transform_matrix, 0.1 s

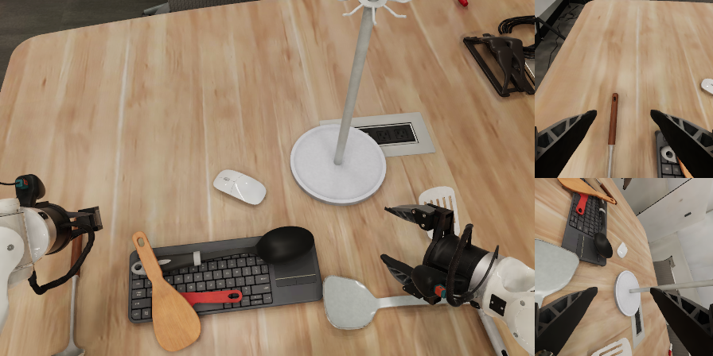R 375 -225 156, 71 50 -50, 61 -8 79, 82. L 492 308 116, 56 -1 -83, 5 -100 4, 82. Camera 95 16 800, 54 -8 -84, -14 -99 0
right matrix: -0.353 0.611 0.709 0.375 0.865 -0.076 0.496 -0.225 0.356 0.788 -0.501 0.156; gripper: 0.082
left matrix: 0.828 0.049 0.559 0.492 0.064 -0.998 -0.007 0.308 0.558 0.041 -0.829 0.116; gripper: 0.082

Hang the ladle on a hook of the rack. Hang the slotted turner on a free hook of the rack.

right matrix: -0.434 0.617 0.657 0.372 0.869 0.093 0.486 -0.238 0.239 0.782 -0.576 0.148
left matrix: 0.904 0.065 0.423 0.493 0.068 -0.998 0.007 0.321 0.423 0.023 -0.906 0.102
